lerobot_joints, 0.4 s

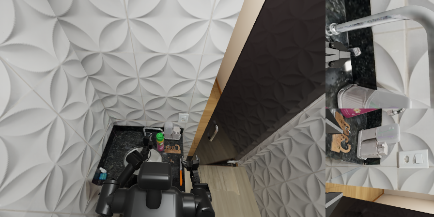R joints 44 -7 -6 -147 -9 26 5, 357 -232 123, 96 12 -26, 13 -99 -1, 107. L joints -3 21 -27 -118 30 36 32, 520 103 87, 93 -13 -34, -14 -99 0, 0. Camera -55 -49 1187, 65 4 -76, 6 -100 -1
{"right_j1.pos": 44.5, "right_j2.pos": -6.8, "right_j3.pos": -6.0, "right_j4.pos": -147.1, "right_j5.pos": -8.8, "right_j6.pos": 26.4, "right_j7.pos": 5.3, "right_grip.pos": 100, "left_j1.pos": -2.6, "left_j2.pos": 20.6, "left_j3.pos": -26.8, "left_j4.pos": -118.4, "left_j5.pos": 30.2, "left_j6.pos": 36.3, "left_j7.pos": 31.9, "left_grip.pos": 0}

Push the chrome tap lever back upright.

{"right_j1.pos": 44.5, "right_j2.pos": -6.8, "right_j3.pos": -6.0, "right_j4.pos": -147.1, "right_j5.pos": -8.8, "right_j6.pos": 26.4, "right_j7.pos": 5.3, "right_grip.pos": 100, "left_j1.pos": -3.1, "left_j2.pos": 20.6, "left_j3.pos": -26.8, "left_j4.pos": -117.8, "left_j5.pos": 30.4, "left_j6.pos": 36.2, "left_j7.pos": 31.6, "left_grip.pos": 0}
